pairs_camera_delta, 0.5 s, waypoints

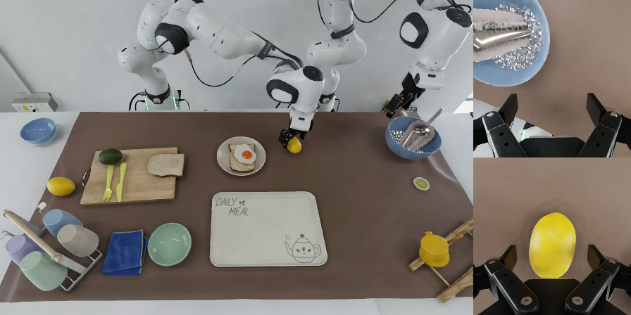R 233 -61 1109, -1 59 81, -85 42 -31, 88. L 580 -164 976, -1 60 80, -85 41 -32, 84. Camera 889, 1 -60 -80

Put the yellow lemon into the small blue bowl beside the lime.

R: position x=+1 y=+11 z=+8 rotation rx=-0.3 ry=+0.2 rz=+0.2 | L: position x=+0 y=+0 z=+0 grip=+1
